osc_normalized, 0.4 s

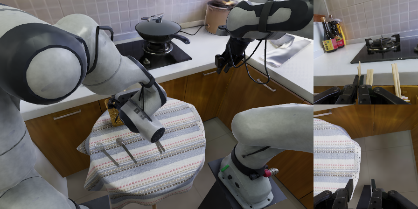R 349 -398 304, 15 8 -99, 1 -100 -8, 35. L 460 102 189, 92 34 -18, 30 -93 -20, 4. Camera -197 92 791, 65 -21 -73, -30 -95 0

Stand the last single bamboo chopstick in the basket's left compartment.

[0.000, 0.000, 0.000, 0.000, 0.000, 0.000, 0.21, -0.006, 0.003, -0.046, -0.004, -0.001, 0.004, 1.00]
